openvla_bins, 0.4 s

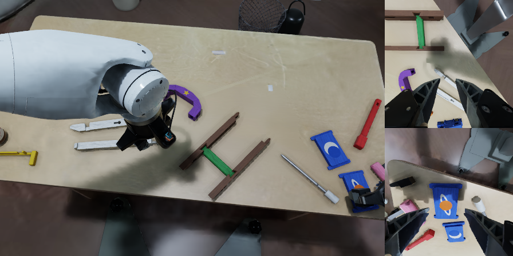R 439 155 700, -4 16 99, -98 16 -7, 71. L -92 26 658, 1 41 91, -71 65 -28, 31. Camera 745, 0 -41 -91

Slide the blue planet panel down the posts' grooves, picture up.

128 130 138 128 128 128 235 128 128 128 128 128 128 104
